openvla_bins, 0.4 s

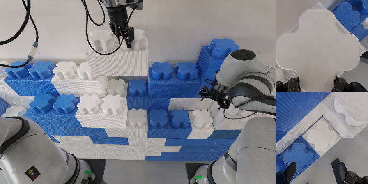R 403 70 742, 12 57 81, 74 50 -46, 89. L -62 -228 634, 13 58 80, 70 52 -49, 57. Camera 1603, -2 -67 -74

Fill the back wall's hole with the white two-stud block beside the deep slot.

128 128 128 128 128 128 255 127 138 147 129 128 128 46
